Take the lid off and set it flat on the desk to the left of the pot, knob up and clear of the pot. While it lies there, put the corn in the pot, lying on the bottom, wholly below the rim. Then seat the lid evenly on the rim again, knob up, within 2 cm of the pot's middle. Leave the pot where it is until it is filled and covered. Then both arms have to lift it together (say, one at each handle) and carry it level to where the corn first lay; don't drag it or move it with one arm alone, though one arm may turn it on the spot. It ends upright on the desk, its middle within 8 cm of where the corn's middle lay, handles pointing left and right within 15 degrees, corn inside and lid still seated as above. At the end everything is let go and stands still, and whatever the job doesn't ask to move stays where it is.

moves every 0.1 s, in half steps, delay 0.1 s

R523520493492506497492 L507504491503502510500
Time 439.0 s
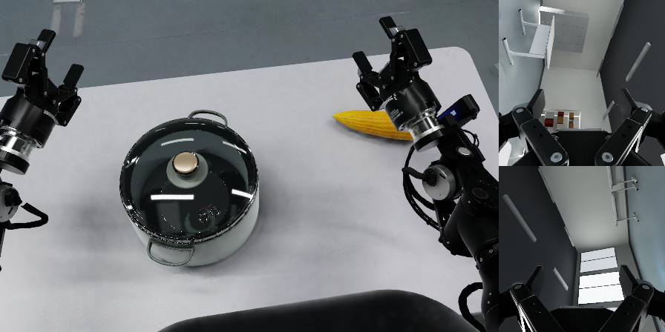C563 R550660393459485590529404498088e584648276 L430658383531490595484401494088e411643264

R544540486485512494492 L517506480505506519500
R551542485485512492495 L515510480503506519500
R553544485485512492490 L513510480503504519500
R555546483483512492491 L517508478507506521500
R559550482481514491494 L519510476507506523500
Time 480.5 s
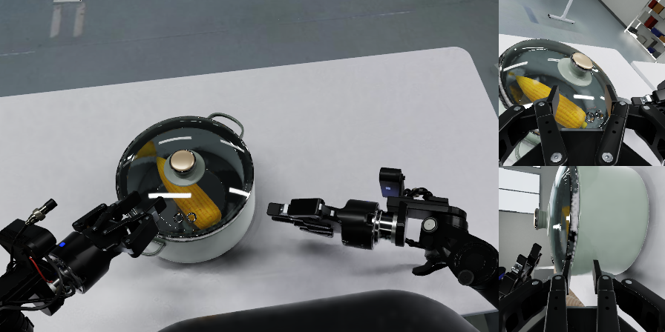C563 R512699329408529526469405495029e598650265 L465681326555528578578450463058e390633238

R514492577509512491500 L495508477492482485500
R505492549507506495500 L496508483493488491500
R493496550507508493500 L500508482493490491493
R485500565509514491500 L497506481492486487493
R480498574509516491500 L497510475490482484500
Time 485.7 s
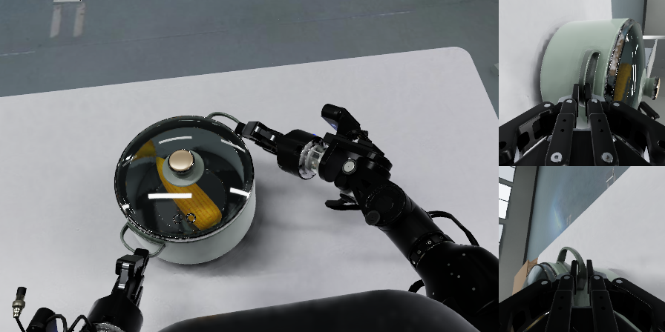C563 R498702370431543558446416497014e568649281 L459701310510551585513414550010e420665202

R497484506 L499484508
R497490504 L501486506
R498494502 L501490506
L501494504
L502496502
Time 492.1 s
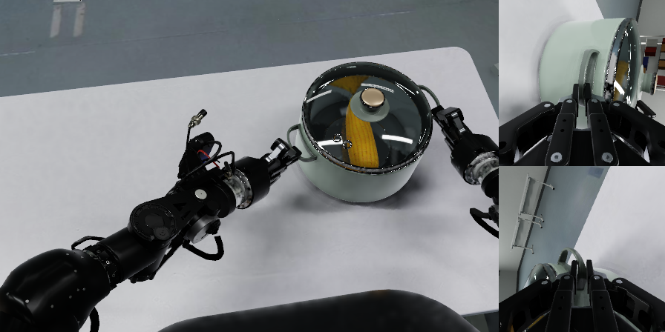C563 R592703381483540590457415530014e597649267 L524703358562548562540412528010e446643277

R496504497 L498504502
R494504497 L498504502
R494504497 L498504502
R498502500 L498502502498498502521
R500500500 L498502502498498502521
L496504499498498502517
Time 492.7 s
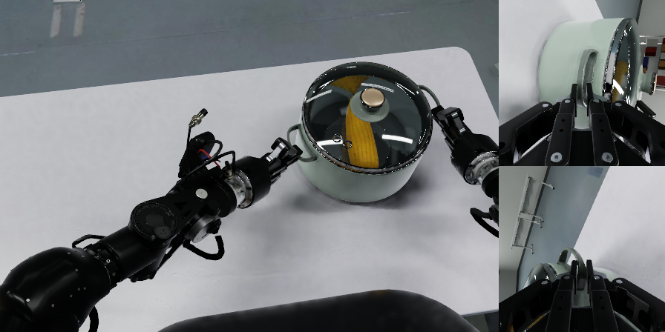C563 R592703381482541590457415530014e597649267 L525702358562548562539412528020e445642277

L488512498
R505502497498502500490 L475506490
R507502493498506500490 L466496481
R510502487500510500490 L454482471
R514502486500512498490 L448478467
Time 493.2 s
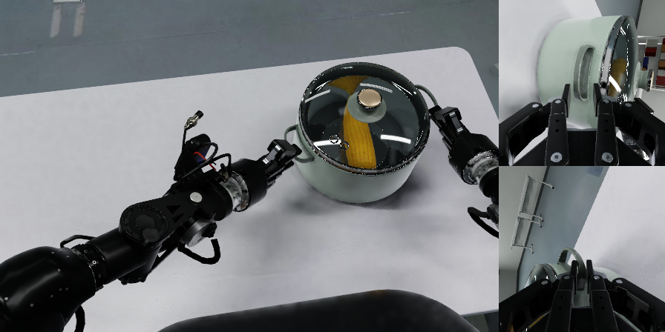C563 R590703381483541590457415531013e598649266 L522700355562548562540413528030e440641277

R514502488498510498490 L450478471
R515504492498506500490 L468490481
R515504492498506500490 L479486489
R515502494500508500490 L485480492
R515500494500508498490 L486474496
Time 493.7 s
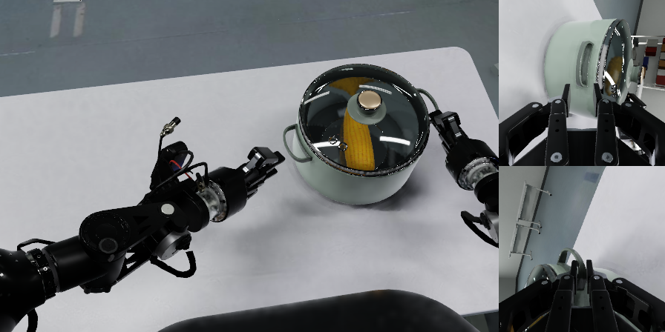C563 R591703379487541590459415533013e600650263 L514695349562548562540413528030e428638276

R515500496500506498490 L488478498
R515500496 L488484498
R514500498 L488486498
R514500498498506500490 L490486499
R515500496498506500490 L490488499
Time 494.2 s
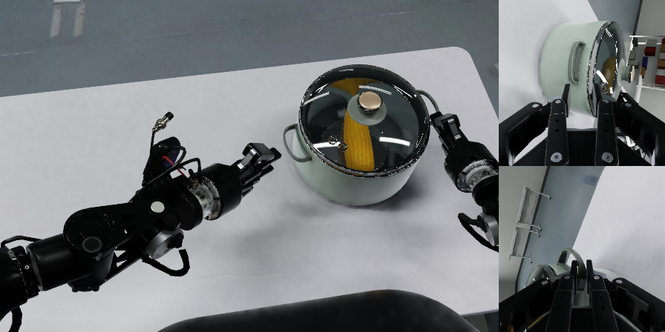C563 R591704378489541591459415533013e601651262 L513690348562548562540413528030e424635276

R514498498 L492490499
R514498498500506498490 L492496501
R515498496500508498490 L494498501
R515498496 L496502501
R514498498
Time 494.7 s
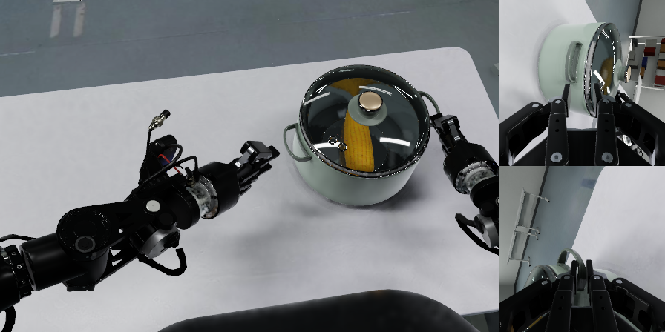C563 R591704377491541591460415535013e601651261 L512688348562548562540413528030e423634276

R514498500 L496502501
R512498500
R512498500
R510500501
R506500501
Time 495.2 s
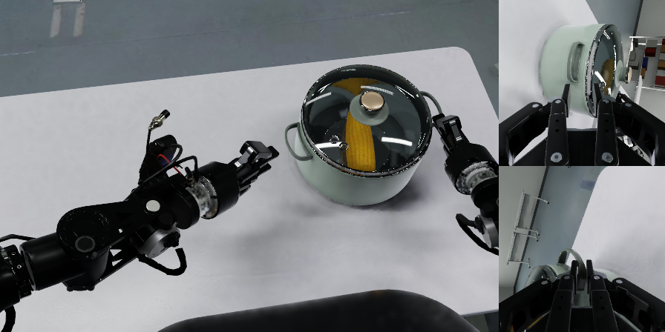C563 R592704377492541591460415535013e601651261 L512688348562549562540413529030e423634276

hold
hold
hold
R500498500500500500514
R500498500500500500510
R500500500500498500507
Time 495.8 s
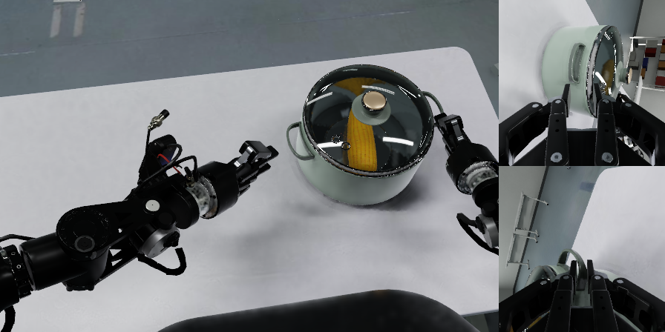C563 R593703377493541591460415535019e601651261 L511688348561549562540413529030e423634276

R496508497
R496508497
R496508497
R504502482
R512494469
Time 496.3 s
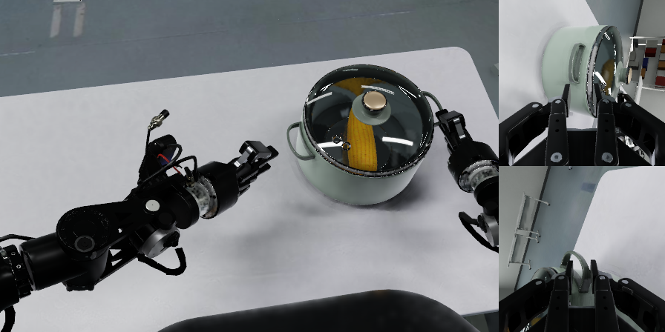C563 R593702377493540591460415534023e603650260 L511688348561549562540413529030e423634276

R529476450
R544464433
R546450444
R542440461
R527460482
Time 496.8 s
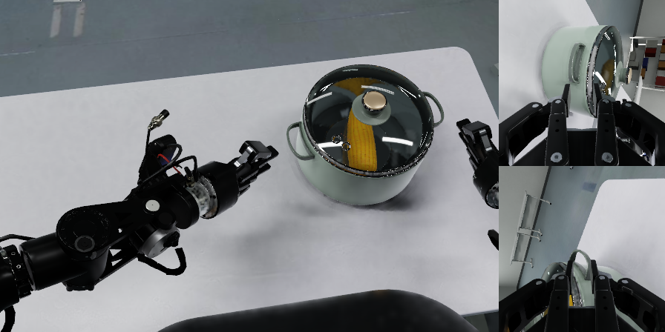C563 R599692366492540591461415534023e613644249 L511688348561549562540413529030e423634276

R516492490
R505508495
R503508496
R505506497
R505506497
R503506496
R500504498
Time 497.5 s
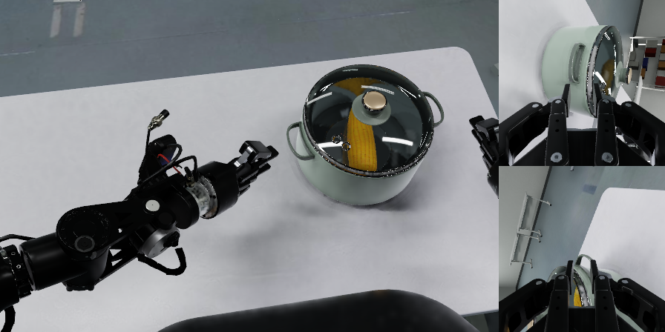C563 R601688365492540591460415534023e616640247 L511688348561549562540413529030e423634276

hold
hold
hold
hold
hold
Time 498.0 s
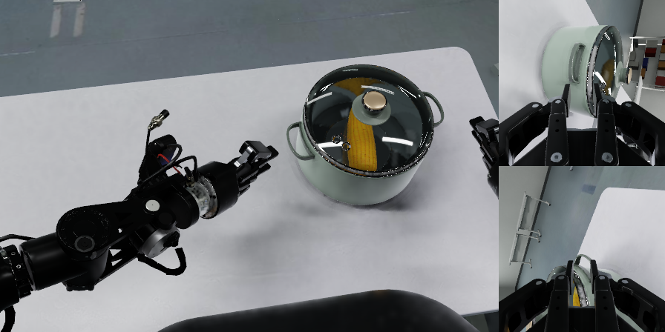C563 R601688365492541591460415535023e616640247 L511688348561549562540413529030e423634276

hold
hold
hold
hold
hold
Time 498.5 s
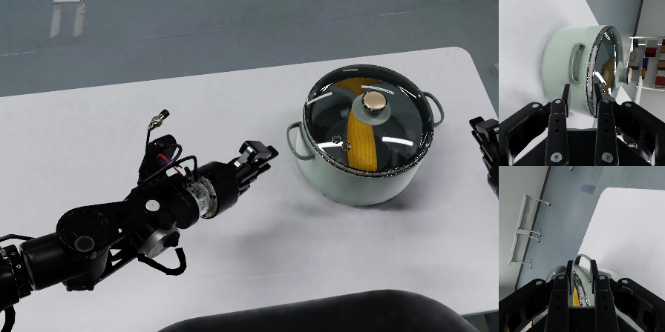C563 R601689365492541591460415535023e616640247 L511688348561549562540413529030e423634276

hold
hold
hold
hold
hold
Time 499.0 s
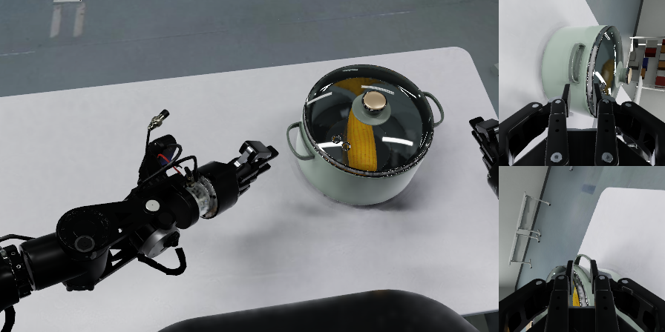C563 R601689365492541591460415535023e616640247 L511688348561549562540413529030e423634276

done
